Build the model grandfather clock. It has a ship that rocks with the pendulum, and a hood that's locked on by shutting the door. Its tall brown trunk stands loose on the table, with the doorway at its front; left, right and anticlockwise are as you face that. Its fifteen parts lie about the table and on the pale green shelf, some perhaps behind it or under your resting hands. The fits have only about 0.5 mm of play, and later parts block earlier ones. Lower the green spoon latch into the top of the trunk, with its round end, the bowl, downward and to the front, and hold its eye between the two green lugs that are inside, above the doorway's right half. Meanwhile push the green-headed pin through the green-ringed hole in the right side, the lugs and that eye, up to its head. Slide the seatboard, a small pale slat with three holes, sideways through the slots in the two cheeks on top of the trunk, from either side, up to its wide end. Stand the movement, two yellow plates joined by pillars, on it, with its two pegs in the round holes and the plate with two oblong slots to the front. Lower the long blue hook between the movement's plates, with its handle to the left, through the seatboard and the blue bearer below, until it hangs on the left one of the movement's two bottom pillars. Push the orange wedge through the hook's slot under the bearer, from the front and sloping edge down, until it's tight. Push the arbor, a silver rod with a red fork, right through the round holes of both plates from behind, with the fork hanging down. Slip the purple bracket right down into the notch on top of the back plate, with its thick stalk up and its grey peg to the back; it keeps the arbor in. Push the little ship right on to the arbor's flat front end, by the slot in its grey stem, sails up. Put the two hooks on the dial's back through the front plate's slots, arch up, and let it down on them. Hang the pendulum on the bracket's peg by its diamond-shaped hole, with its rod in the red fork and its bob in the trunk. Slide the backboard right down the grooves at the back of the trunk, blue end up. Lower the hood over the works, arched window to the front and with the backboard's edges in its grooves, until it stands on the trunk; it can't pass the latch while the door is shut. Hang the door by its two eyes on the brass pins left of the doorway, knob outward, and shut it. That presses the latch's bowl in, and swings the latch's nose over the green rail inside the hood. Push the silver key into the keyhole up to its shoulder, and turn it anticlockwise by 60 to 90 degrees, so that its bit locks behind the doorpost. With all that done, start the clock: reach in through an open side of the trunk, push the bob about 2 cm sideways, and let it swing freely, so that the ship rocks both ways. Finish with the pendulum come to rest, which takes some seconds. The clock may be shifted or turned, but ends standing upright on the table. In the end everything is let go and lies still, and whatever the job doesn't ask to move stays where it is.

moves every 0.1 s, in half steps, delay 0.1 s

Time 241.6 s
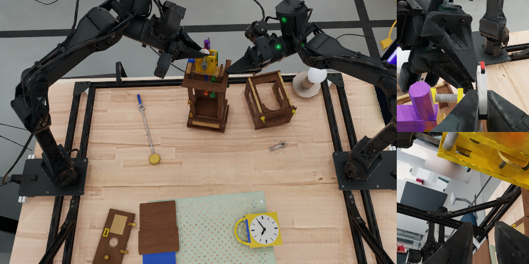C566 R510672367408512462495592540013 L494661367591540487483508402005

L498498504
hold
L500500506
L501498509
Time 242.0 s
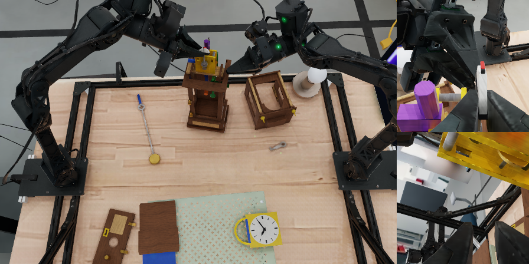C566 R510672367408512462495592540013 L494660368591540487483508402005

L503500508
L500500504
hold
hold
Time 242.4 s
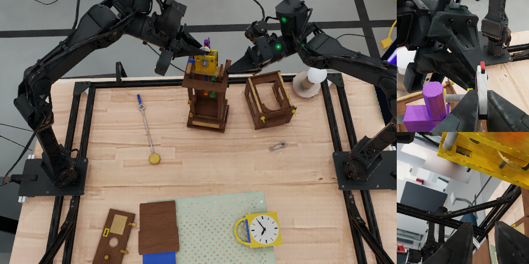C566 R510672367408512462495592540013 L494660368591540487482508402005

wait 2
L500500500500500500516
L500500500500500500516
L501500498500500500511
L501500498
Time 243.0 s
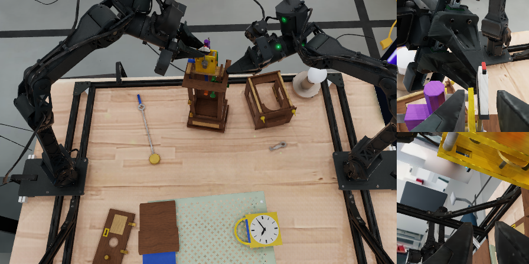C566 R510672367408512462495592540013 L494660369591540487482508402019

hold
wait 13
R512516477497496501522 L492496503
R524532456495494502522 L484494502
R531542444491492501513 L481492505
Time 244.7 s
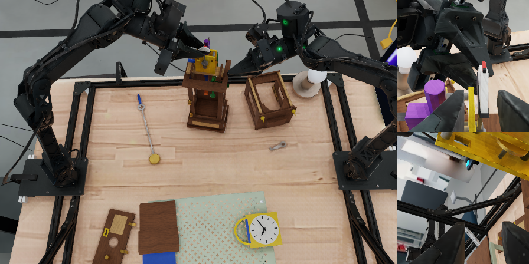C566 R511674365409511461494592539027 L493660369591540487483508402019

R519524464494494500500 L488494504
R514526465496494500500 L488496502
R517536453494494500500 L484492502
R521548444490494498500 L481492503
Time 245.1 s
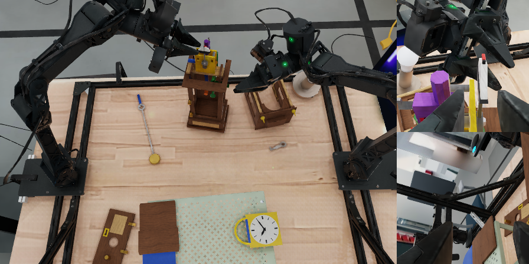C566 R516681355411508456492594534034 L490659370591540487483508402019

R512528464494496500500 L488494504
R512526464494496500500 L484494502
R516534455492494499500 L480492503
R520548441488494497500 L476490505
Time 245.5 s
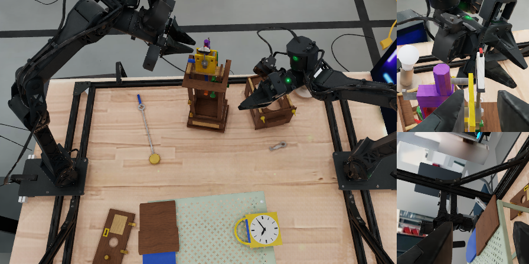C566 R519688346412507452492596528034 L486657370591540487483508402019

R512528464494496500500 L484494502
R515524463494494500500 L484494502
R521528453490492498500 L480492503
R526536435486488497500 L476490505
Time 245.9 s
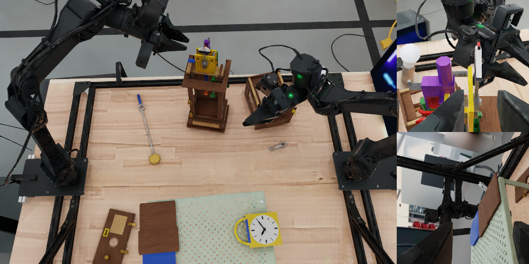C566 R522694336415504448491597522034 L483656371591540487483508402019

R517522459492494499500 L486492503
R518518460492492499500 L495496502
R527522450490488498500
R534528438486486497500
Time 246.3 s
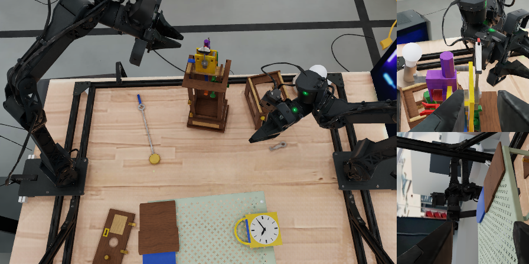C566 R527699327418502442492599514034 L481655372591540487483508402019

R521516459492492499500
R521516459493490497500
R529520449491486496500
R536526437488482497500
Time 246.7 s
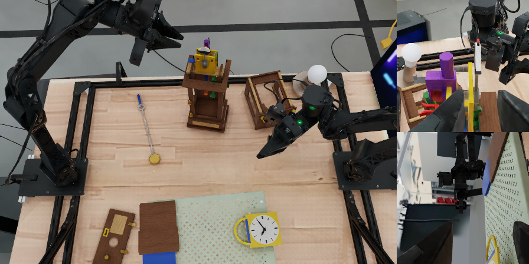C566 R532703317423499436493599508034 L481655372591540487483508402019

R523516460492488499500
R518516460494486498500
R521522448495482496500
R527526438494480498500
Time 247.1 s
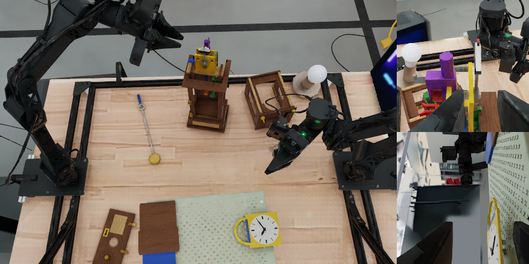C566 R537706307431497428494600502034 L481655372591540487483508402019

R519518458496486498500
R512516466498488499500
R508516469500488500500
R509516467500488500500
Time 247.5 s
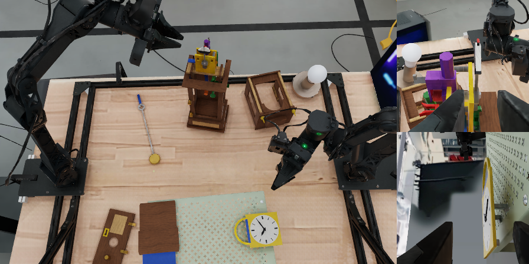C566 R540709299438496422495600499034 L481655372591540487483508402019

R506512474499490497500
R506512481499494497500
R504508484500494500500
R503506488
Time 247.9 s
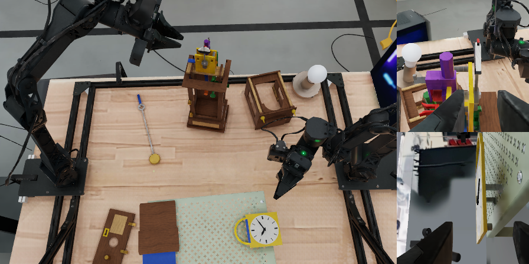C566 R541712294443496418496600499034 L481655372591540487483508402019

R503504488500496500500
R504506491
R504506491500496500500
R502504490
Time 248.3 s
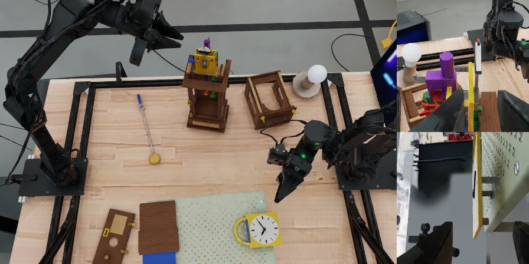C566 R542713292445496417496600498034 L481655372591540487483508402019

R501504492500496500500
R502502496
hold
hold
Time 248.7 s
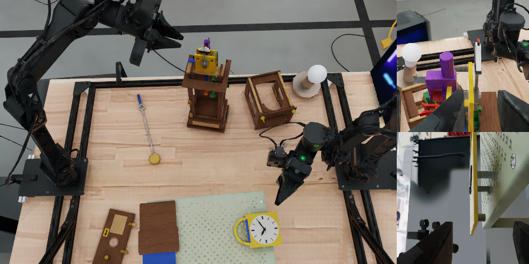C566 R542714291446497416496600498034 L481655372591540487483508402019

hold
R489498485500500500484
R481496473500500500484
R486498477500500500490
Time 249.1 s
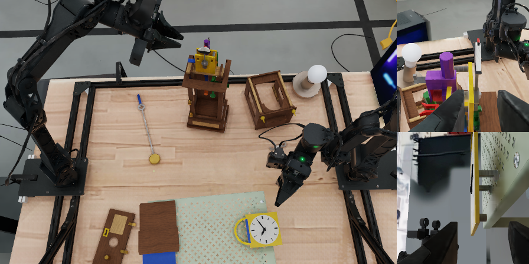C566 R540713288447497415496600498020 L481655372591540487483508402019

R488498482
R488498482
R488500482
R491500490
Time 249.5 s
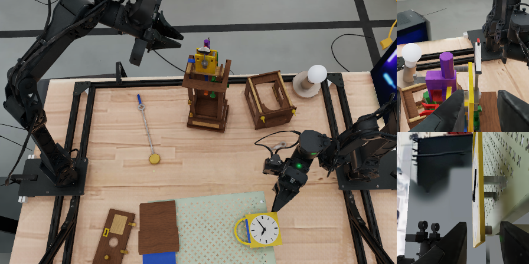C566 R538713285447497415496600499019 L481655372591540487483508402019

R493500491
R493500491
R493500491
R494500493
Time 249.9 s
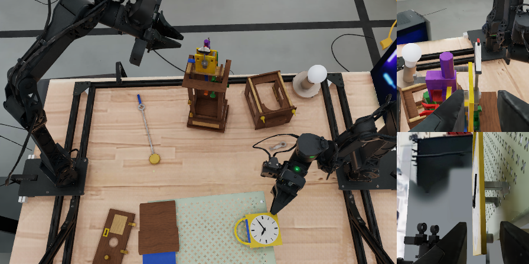C566 R537713283447497415496600499019 L481655372591540487483508402019

R494500493
R495500491
R496500494
R496500498497502501482
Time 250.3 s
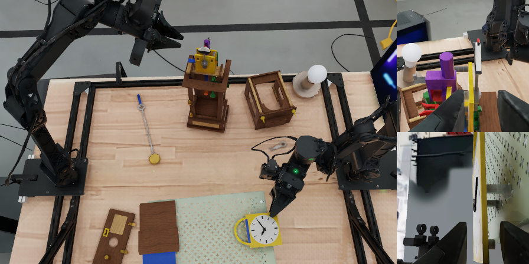C566 R536713281447497415496600499019 L481655372591540487483508402019

R498500499497500501482
R500500500500500500492
hold
hold
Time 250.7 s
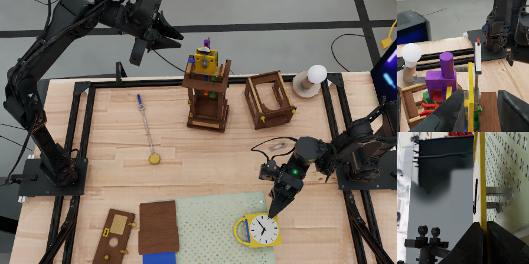C566 R535713281446497416496600498003 L481655372591540487483508402019

hold
hold
hold
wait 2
R500478500 L494496489486492497512
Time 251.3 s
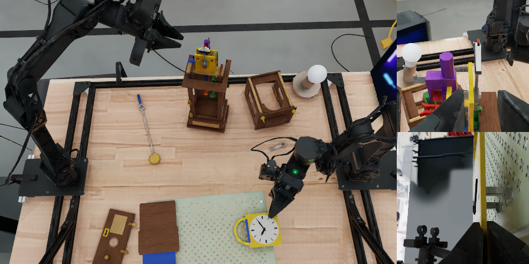C566 R535713281446496416496600498003 L481655372591540487482508402019

R500458500 L488490476475482492512
R498438499 L489494474471478492507
R497428501 L493498475474482494500
R498430499 L494504478479484494500
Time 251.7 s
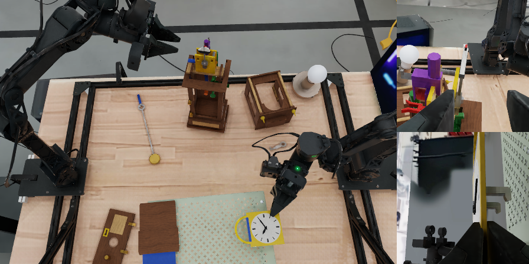C566 R535703281446497416496600498003 L479653366594534492495491400030

R498430510503506503498 L501510477478482495500
R499430523504512506498 L506514474476482495500
R501440524506512507498 L507514477478484495500
R496464537509520510498 L512518470476480495500
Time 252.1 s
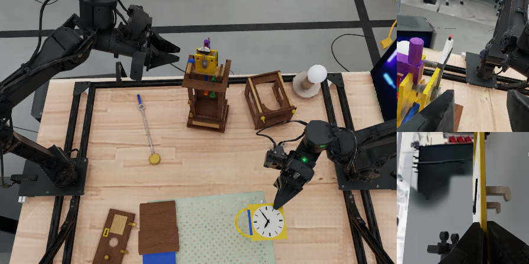C566 R535689285442497419494600501003 L481655361596530499506476403030

R489480554514528514498 L517518459473476491500
R481486563516534515498 L517514447469476485500
R480484561517532516498 L514510439471478482500
R477480562517532516498 L508502432472480478500
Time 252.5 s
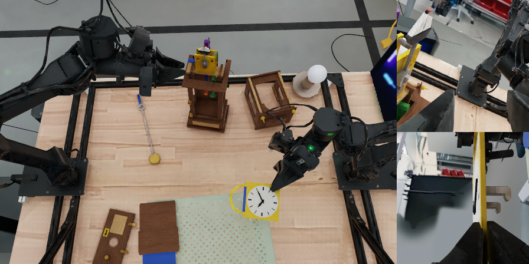C566 R532686296427498432485598513003 L485657350597522509517458411030

R477478562516532515498 L503496430473480476500
R485484537509520510498 L499498459483488484500
R486482540509522510498 L501500466483490482500
R483474552513528512498 L506502459479486478500
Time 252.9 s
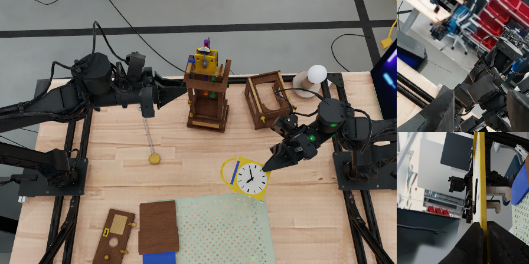C566 R528683305417497445481595524003 L486656339598511516520445419030

R482462566517534516498 L520508452472482474500
R486460568517534516498 L527516461474480474500
R491458565516534513498 L531528465475480477500
R492456563514532512498 L531532465474480479500
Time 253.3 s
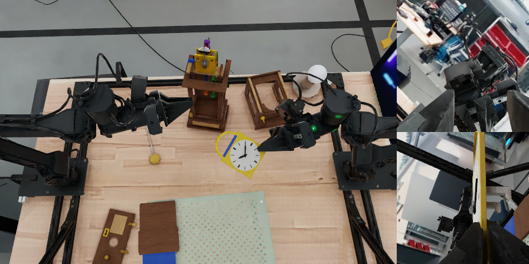C566 R525676317407494463479590538003 L491657331596499527518430431030

R494472541510520508498 L520522478482488486500
R493470538510520506498 L507510494493494495500
R489466543512522507498
R489466543512522507498
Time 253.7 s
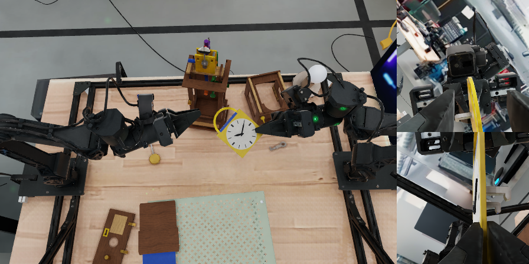C566 R524668328402491481482585550003 L495660328594494534517423439030

R488474534509518506498
R487478527507514505498
R486482524506512502498
R488484519506508502498
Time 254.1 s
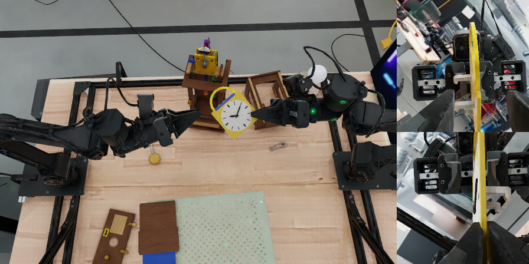C566 R521664334401489490485581556003 L495660328594494534517423439030

R490488515504506502498
R493488512504506502498
R494490509
R497492507502504501498
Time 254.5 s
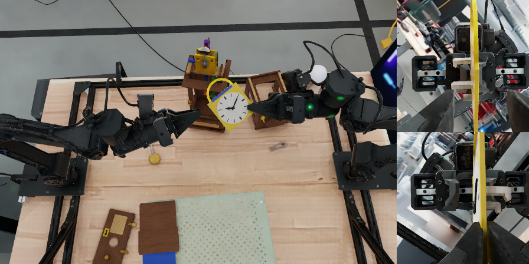C566 R519662337401488493487580559003 L495660328594494534517423439030

R496494509502504501498
R495494507
R495492507503504503498
R496496505
